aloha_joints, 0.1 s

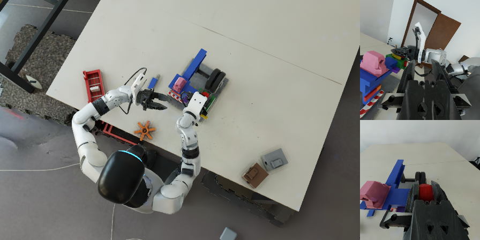R joints -47 -11 9 -10 48 56 -57, 425 -103 195, 95 -14 -28, -15 -99 -2, 31. L joints -55 54 -51 11 -97 12 -53, 314 14 241, 13 -97 20, -90 -3 45, 39. Camera 27 -169 1398, 21 9 -97, 41 -91 0
[-0.963, 0.945, -0.895, 0.196, -1.691, 0.211, -0.930, 0.46, -0.814, -0.191, 0.154, -0.172, 0.830, 0.980, -0.986, 0.37]

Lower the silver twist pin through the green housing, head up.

[-0.963, 0.945, -0.895, 0.196, -1.691, 0.211, -0.930, 0.47, -0.814, -0.188, 0.148, -0.177, 0.833, 0.998, -0.992, 0.48]
